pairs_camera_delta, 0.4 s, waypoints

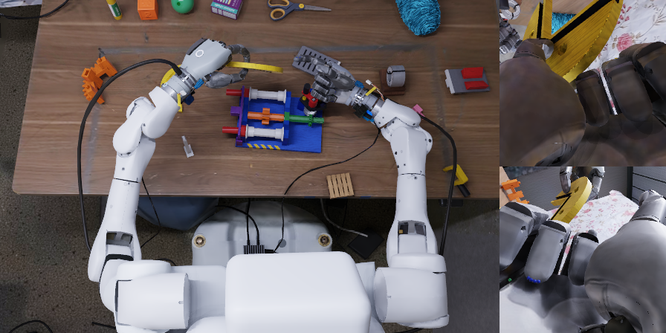R 143 -242 1138, -80 1 -60, 56 39 -74, 70, tips -66 -129 232, -65 -211 231, -25 -142 130, -7 -151 124, 12 -154 121. L -7 -251 1157, 64 -4 76, 13 -98 -16, 12, tips -49 154 224, -50 172 224, -20 146 129, -1 148 123, 18 153 118. Camera 1279, 0 -29 -96

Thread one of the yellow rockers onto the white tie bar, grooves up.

R: position x=-4 y=+10 z=+10 rotation rx=-14.0 ry=-9.6 rz=+4.2 grip=+3 thumb thumb_x=+0 thumb_y=-1 thumb_z=+0 index index_x=+0 index_y=+0 index_z=+0 | L: position x=-1 y=+4 z=+0 rotation rx=-6.4 ry=+3.9 rz=-5.5 grip=-12
